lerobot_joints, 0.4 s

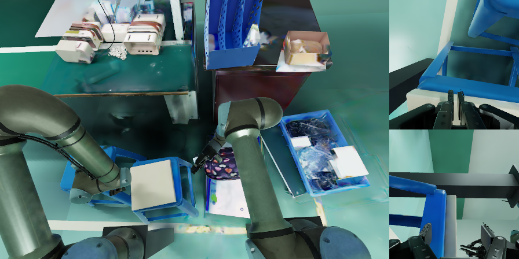R joints 96 1 71 -72 -40 -89, 338 70 -303, -72 69 0, 0 0 100, 71. L joints 100 -33 138 -180 -99 93, 255 446 -255, -22 -19 -96, 96 14 -25, 8. Camera 90 3 753, 43 4 -90, -4 -100 -6
{"right_j1.pos": 95.8, "right_j2.pos": 0.6, "right_j3.pos": 70.8, "right_j4.pos": -72.1, "right_j5.pos": -40.2, "right_j6.pos": -89.0, "right_grip.pos": 81, "left_j1.pos": 100.4, "left_j2.pos": -33.1, "left_j3.pos": 138.1, "left_j4.pos": -180.3, "left_j5.pos": -98.8, "left_j6.pos": 93.1, "left_grip.pos": 9}

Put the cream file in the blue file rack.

{"right_j1.pos": 99.1, "right_j2.pos": 1.2, "right_j3.pos": 70.2, "right_j4.pos": -72.0, "right_j5.pos": -36.8, "right_j6.pos": -89.0, "right_grip.pos": 80, "left_j1.pos": 100.1, "left_j2.pos": -25.8, "left_j3.pos": 134.7, "left_j4.pos": -184.2, "left_j5.pos": -98.9, "left_j6.pos": 92.8, "left_grip.pos": 9}
